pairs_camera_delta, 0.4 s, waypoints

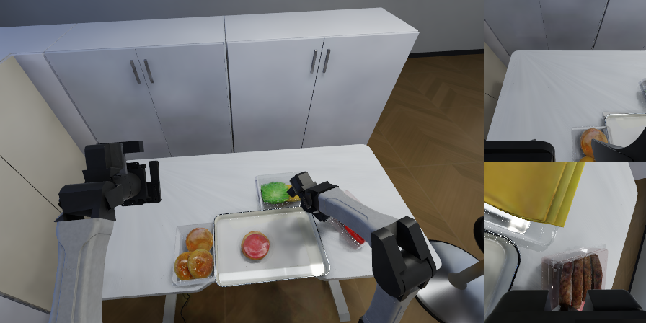R 322 187 858, 51 19 84, 65 -73 -23, 9. L -260 91 651, -4 -7 100, 100 -8 3, 74. Camera 824, -3 -69 -73

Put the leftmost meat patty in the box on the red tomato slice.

R: position x=-9 y=-9 z=-6 rotation rx=+2.1 ry=-0.3 rz=+0.3 grip=-1 | L: position x=+0 y=+0 z=+0 rotation rx=-0.1 ry=+0.0 rz=+0.0
